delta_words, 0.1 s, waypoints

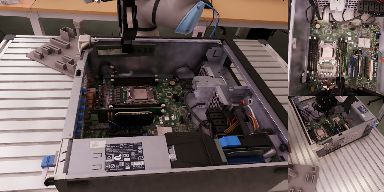R -21 252 402, 0 100 0, 17 0 -99, 3. Camera 483, 5 71 70, 100 -8 0

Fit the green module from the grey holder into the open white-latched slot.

R right 9 down 68 near 12 tipaway 0 close 3
